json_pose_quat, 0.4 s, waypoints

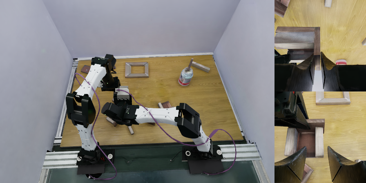R 283 128 177, 95 -1 -31, -2 -100 -3, 41. L 343 158 167, -2 -10 -99, 100 -2 -2, 9. Camera -171 49 970, 53 0 -85, -4 -100 -2
{"right": {"position": [0.283, 0.128, 0.177], "rotation": [0.005, -0.809, 0.016, -0.588], "gripper": 0.041}, "left": {"position": [0.343, 0.158, 0.167], "rotation": [0.029, 0.713, 0.700, -0.041], "gripper": 0.009}}

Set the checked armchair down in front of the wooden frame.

{"right": {"position": [0.295, 0.126, 0.165], "rotation": [-0.004, -0.814, 0.006, -0.581], "gripper": 0.040}, "left": {"rotation": [0.030, 0.713, 0.699, -0.041], "gripper": 0.004}}
